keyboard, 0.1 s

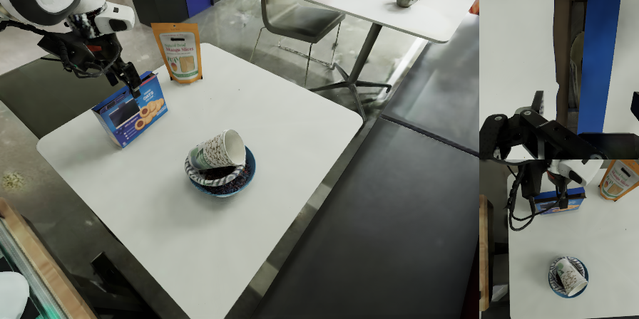R -318 425 522, 0 100 0, -83 0 56, 89. Camera 568, 0 83 56, 100 1 0

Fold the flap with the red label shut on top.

> x1
